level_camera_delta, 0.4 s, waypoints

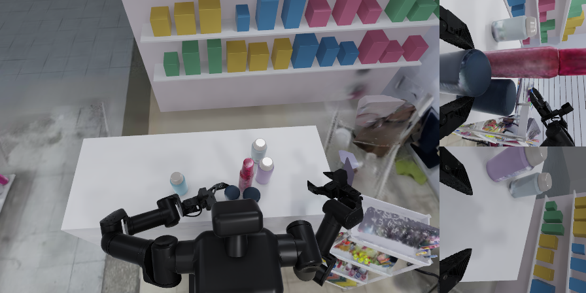R 447 1189 536, -37 57 73, 89 0 46, 95. L 51 1233 463, 91 23 35, 36 0 -93, 79. Camera 1302, -2 86 52, 100 2 0

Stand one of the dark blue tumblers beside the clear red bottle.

L507508506501499498459
